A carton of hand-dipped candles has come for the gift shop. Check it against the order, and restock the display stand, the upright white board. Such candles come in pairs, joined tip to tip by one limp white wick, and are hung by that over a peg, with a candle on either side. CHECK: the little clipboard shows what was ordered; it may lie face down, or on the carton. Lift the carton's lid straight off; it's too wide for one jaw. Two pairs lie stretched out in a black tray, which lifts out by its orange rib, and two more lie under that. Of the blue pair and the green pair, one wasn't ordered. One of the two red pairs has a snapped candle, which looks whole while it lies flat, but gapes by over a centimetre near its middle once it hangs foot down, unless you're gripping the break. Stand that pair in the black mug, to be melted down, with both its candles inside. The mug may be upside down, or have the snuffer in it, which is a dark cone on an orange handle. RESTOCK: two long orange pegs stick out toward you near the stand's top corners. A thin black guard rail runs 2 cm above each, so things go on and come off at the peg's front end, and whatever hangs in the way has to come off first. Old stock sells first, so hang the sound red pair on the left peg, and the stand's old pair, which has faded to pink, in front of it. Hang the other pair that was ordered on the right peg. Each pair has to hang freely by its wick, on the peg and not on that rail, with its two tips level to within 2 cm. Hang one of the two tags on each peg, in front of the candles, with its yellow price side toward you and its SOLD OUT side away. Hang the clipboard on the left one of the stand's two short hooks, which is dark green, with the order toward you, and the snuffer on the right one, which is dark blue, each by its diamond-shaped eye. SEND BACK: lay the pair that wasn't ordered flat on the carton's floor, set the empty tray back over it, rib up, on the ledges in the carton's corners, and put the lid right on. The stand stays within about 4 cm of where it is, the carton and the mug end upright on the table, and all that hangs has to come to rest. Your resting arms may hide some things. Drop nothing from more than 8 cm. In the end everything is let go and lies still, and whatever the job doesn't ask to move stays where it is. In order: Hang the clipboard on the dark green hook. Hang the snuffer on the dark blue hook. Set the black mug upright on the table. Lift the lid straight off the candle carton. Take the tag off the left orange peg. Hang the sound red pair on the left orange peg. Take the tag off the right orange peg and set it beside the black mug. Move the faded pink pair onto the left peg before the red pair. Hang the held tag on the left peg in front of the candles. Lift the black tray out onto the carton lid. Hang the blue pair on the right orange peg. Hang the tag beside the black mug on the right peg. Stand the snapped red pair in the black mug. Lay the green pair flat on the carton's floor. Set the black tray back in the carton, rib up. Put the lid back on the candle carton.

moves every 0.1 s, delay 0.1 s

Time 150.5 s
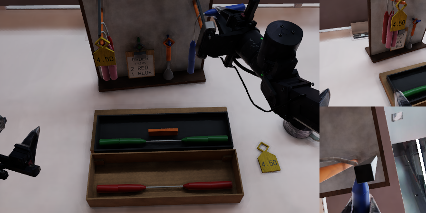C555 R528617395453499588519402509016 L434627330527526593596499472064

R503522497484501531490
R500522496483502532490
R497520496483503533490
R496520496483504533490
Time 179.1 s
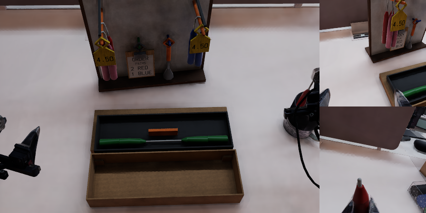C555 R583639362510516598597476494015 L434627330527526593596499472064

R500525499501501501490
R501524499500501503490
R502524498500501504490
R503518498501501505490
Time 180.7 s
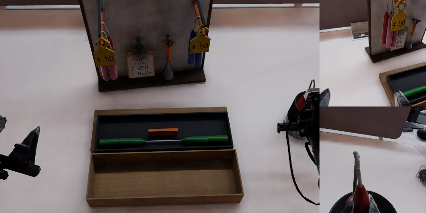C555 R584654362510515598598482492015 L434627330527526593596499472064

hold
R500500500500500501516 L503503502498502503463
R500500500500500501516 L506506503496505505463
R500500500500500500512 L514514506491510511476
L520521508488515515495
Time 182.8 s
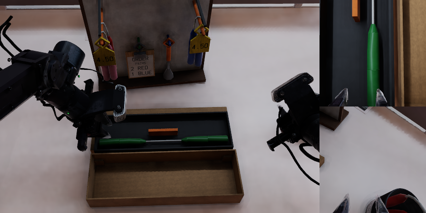C555 R564647352483554582583463542029 L468664347545589503502502400027

R464522490478472488500 L501499494
R465521490478471490500 L501500494
R463520489479470491500 L501500495
R463520488479470493500 L501500497
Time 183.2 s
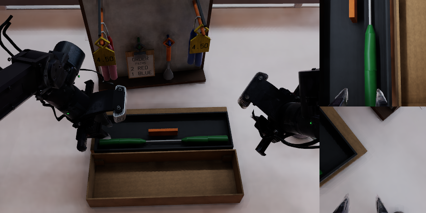C555 R550654352469576556557468576030 L468663346546589501502501400027

R463519487479469495500 L500500498
R463519487479469496500
R467517485481471498500
R471514485483474499500
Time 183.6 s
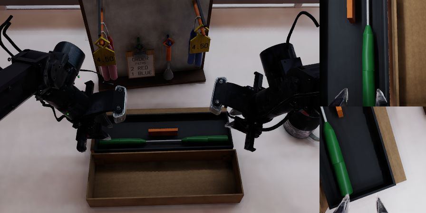C555 R537660352460588527527483595030 L468663345546589500501500400027

R480509487487481500500
R486506488490487501500
R493502490493493501500
R497500492496497501500
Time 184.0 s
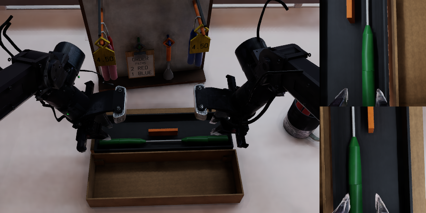C555 R528665350457590502501498600030 L468663345546589500501500400027

R499499493497499501500
R499498494497499501500
R499498494497499501500
R499499494
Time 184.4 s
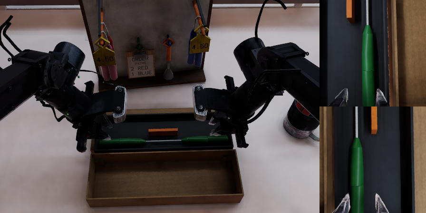C555 R527665349457590501499499600030 L468663345546589500501500400027

R499500495
R499500497
hold
hold
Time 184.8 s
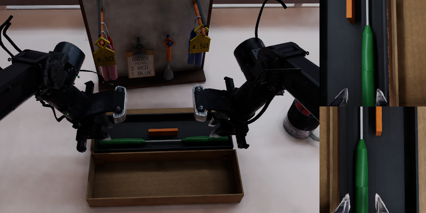C555 R527664348456590499499501600030 L468663345546589500501500400027

hold
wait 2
R501504500 L501504500
R501508499 L501508499
R502515499 L502514499
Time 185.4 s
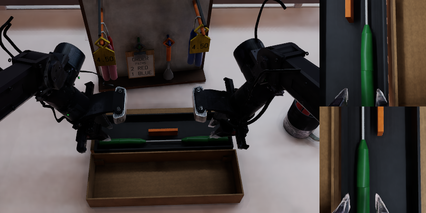C555 R527665348456590498499501600030 L468664345546589500501499400027

R502519500501499500500 L503519499
R502518502 L502518501
R501516502 L502517502
R501511502 L501513503
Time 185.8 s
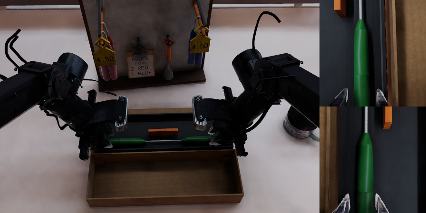C555 R527672347457590497497502600030 L469670344546589500501499400027

R501508502 L501510502
R501505502 L501506502
R501503502 L501503502
R501501501 L500502501
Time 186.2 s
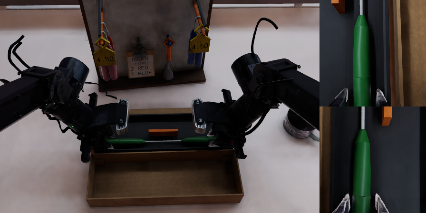C555 R527674347457590498497501600030 L469673344546589500501500400027

L500502501
L501502501
L501502501
L500502501
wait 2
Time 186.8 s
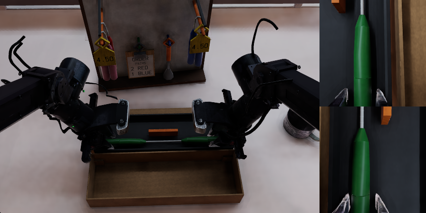C555 R528674347456590498498501600030 L469673344546589500501500400027

hold
R500500500500500500470 L500500500500500500473
R500500500500500500470 L500500500500500500473
R500500500500500500484 L500500500500500500485
R500500500500500500484 L500500500500500500485
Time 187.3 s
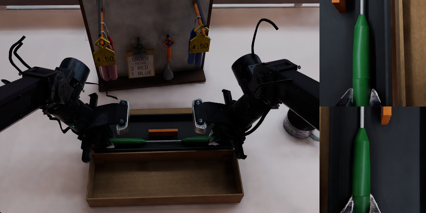C555 R528674347456590498498501600017 L469673344546589500501500400016

R500500501500500500484 L500500500500500500485
R500497500 L500497500
R500494500 L500494500
R500487498 L500486498
R500480496 L500479496
R500475488 L500474488500500501490
R499475481500501498490 L500474481
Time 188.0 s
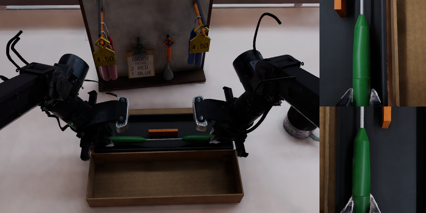C555 R528670346456590498497501600017 L469669343546589500501499400016

R498482469500501496490 L501481470500500504490
R498489461499501495490 L502488462499499505490
R498499462500501495490 L503498461499499505490
R497505466501501496490 L503504464500499504490
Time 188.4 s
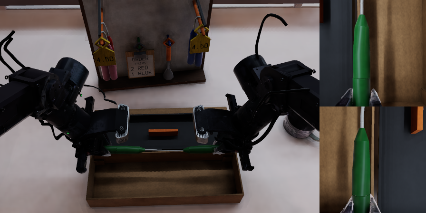C555 R528664334461592497497502600017 L469663332541591499502499400016

R496515478501501497490 L503515476
R498523488 L501522487
R500527496 L500525496
R501526500 L500524501
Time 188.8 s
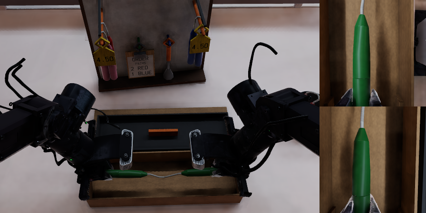C555 R527669325463593497497502600017 L470669322539592498502497400016

R500521504 L501520504
R500517503 L500517503
R500510503 L500510503
R499507502 L500506501
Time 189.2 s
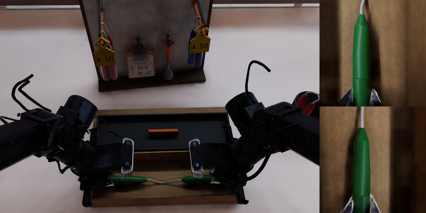C555 R527678324464593498498501600017 L470677322539592500503499400016

R499504502 L501503500
R499502500
hold
hold
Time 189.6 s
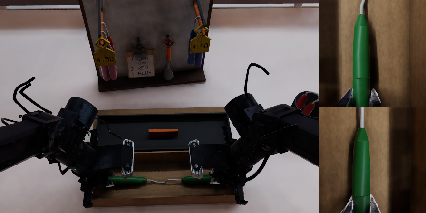C555 R527679325464593499498501600017 L470678322539592500503499400016

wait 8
R500500501500500500514 L500500500500500500514
R500500501500500500510 L500499500500500500511
R500500500500500500507 L500499500500500500508
hold
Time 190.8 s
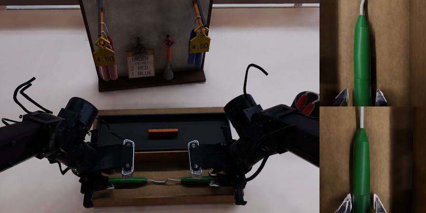C555 R527679325464593498498501600026 L470678322539592500502499400026

hold
hold
R501496500 L500497500
R501493500 L499494500
R501485500 L499486500
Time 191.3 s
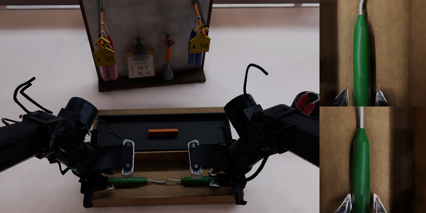C555 R527679325464593498498501600026 L470678322539592500502499400026

R501479500 L499479501
R501471499 L500470501
R501466498 L499466499
R504467497501503500500 L501470500499496502500
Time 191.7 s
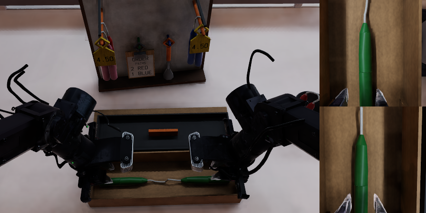C555 R526670326463593499498500600026 L470669323539592501502500400026

R507472497502506501500 L503477502498493503500
R513478499505514503500 L508489507497485506500
R518481501508520505500 L510497511497478508500
R523479504511526508500 L515501516497470509500
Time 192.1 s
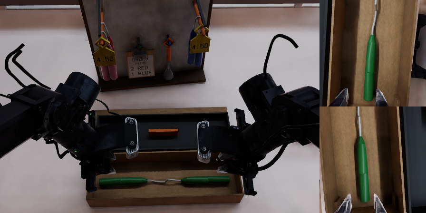C555 R530660325461592508509496599026 L473662324536593503513498401026

R525477508514529510500 L517501520498465509500
R526475509515531512500 L518500522501463507500
R525474510515531513500 L518500522502462506500
R526473510515530515500 L518499523504461504500
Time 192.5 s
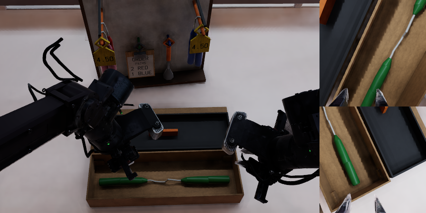C555 R539652325457582537545484588026 L482662331523596512551498414026

R526473510515529516500 L518499523505461503500
R527472509516528517500 L518499523507461500500
R527471509517527519500 L517499523509462499500
R528470510518526520500 L517498524510462497500
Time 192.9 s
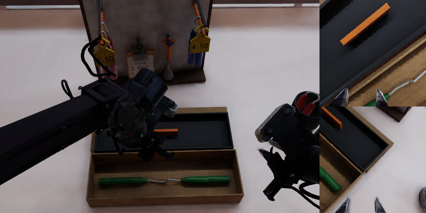C555 R548644326460567563573481566026 L489663337514596523581503441026

R528469510518525521500 L518497524511462495500
R526471509517521520500 L516497522511466494500
R523472507516518518500 L513496520511470494500
R517478506513513513500 L508496516510478496500
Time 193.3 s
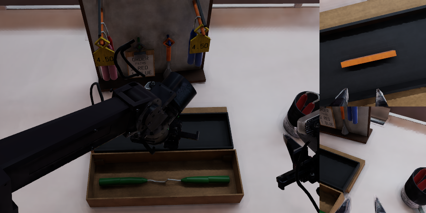C555 R558635327469542585592492538026 L497663345505593537598502480026

R513483505510509509500 L504496513508484497500
R508490504506505505500 L501496510506491499500
R505493502504503502500 L498496508504495500500
R503495502502502501500 L498496506503498501500
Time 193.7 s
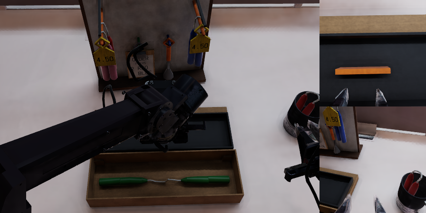C555 R563630328475529592596501526026 L499663348501590544600498501026

R502496502 L498497505503498501500
R502496502 L497497505503498501500
R502496502 L497497505503498501500
R502496502 L498498504
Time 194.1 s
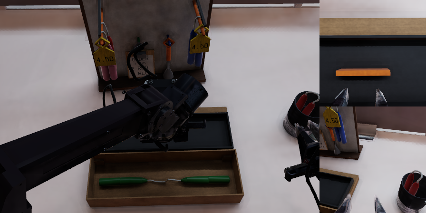C555 R563630328475528593597502526026 L499662349501589545600498502026

R501497501 L499499502
R501498500 L499499501
hold
hold
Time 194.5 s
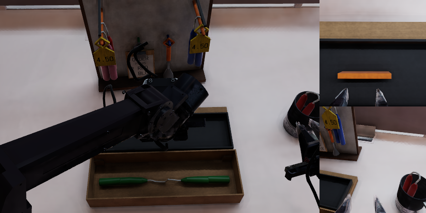C555 R563629328475528593597501525026 L499662349500589546600498503026

hold
hold
L500501501500500500540
L501502502500500500540
L500505503500500500540
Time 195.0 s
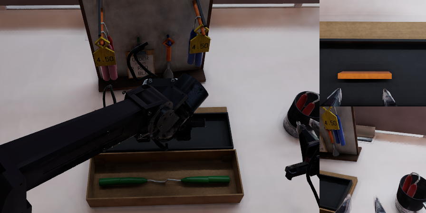C555 R563629328476527593597501525026 L499662349500589547600499503040

L500508504500501500525
L500510505500501500513
L500511505
L501512505
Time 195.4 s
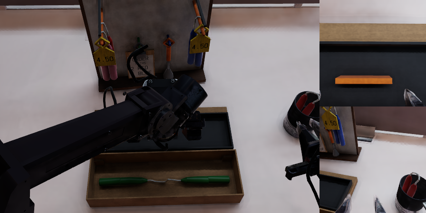C555 R563629328476527593597501525026 L499664351500588547600498503084

L501513504
L501514504
L501515504
L501512503
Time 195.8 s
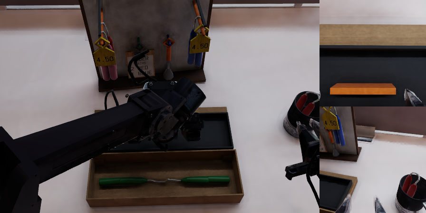C555 R563629328476527593597501525026 L499668352500588547600499503085

L501510501
L502506500
L502504500
L501503499
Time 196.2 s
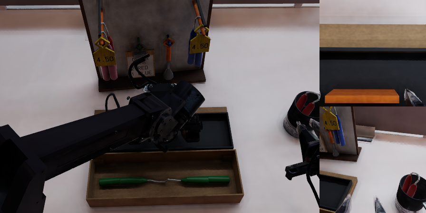C555 R563629328476527593597501525026 L499671353500588547600499503085

L501502499
L501502499
L501502499
L501502499
hold
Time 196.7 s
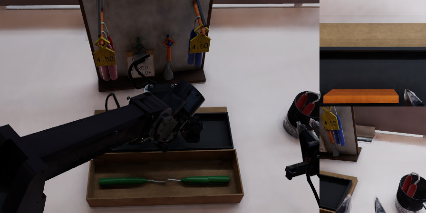C555 R563629328476527593597501525026 L499671353500588547600498502085

hold
hold
hold
L500500500500500500460
L500500500500500500460
